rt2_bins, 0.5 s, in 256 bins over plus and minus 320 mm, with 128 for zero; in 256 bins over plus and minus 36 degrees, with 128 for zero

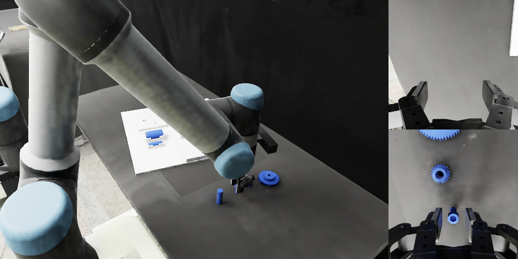R 485 -279 38, 0 0 -100, -31 -95 0, 27. L 430 447 169, 1 0 -100, -31 -95 0, 60. Camera 19 -702 660, 49 66 -57, 81 -59 0

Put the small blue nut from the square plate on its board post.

0 128 128 130 128 128 128 255 128 128 128 128 128 128 76
